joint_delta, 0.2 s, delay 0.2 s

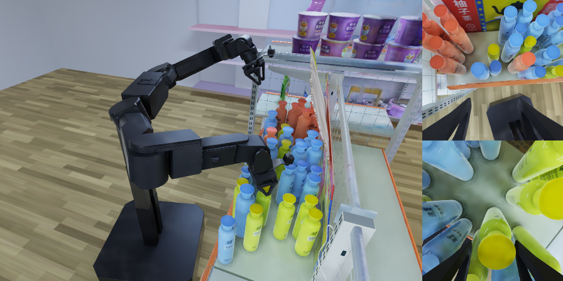R joints -109 59 113 -93 -101 -14 68, 603 -349 176, 24 7 -97, 30 -95 0, 53. L joints 109 -32 -79 105 87 57 -88, 587 103 375, 49 -16 -85, -31 -95 1, 57. Torso joints 40. Base. Camera 498 -961 770, -10 82 -56, 99 12 0

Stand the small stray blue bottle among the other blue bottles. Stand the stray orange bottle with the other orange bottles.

R461509489500496495559501 L491527479495531509565502 B500500500
